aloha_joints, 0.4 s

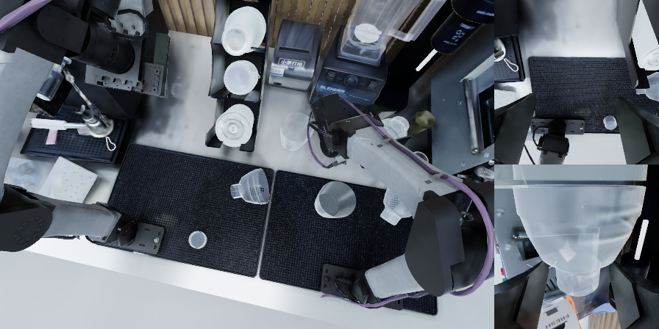R joints 28 102 65 -45 65 -99, 370 -303 177, 49 -77 -41, 85 53 0, 67. L joints -14 85 106 -84 -6 -13, 277 249 300, 45 -1 -89, 0 -100 1, 87. Camera 17 -15 740, 31 7 -95, 21 -98 0
[-0.247, 1.492, 1.855, -1.475, -0.102, -0.230, 1.00, 0.492, 1.782, 1.136, -0.781, 1.142, -1.732, 0.77]

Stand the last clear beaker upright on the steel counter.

[-0.247, 1.492, 1.855, -1.475, -0.102, -0.230, 1.00, 0.548, 1.796, 1.221, -1.095, 1.118, -1.502, 0.77]
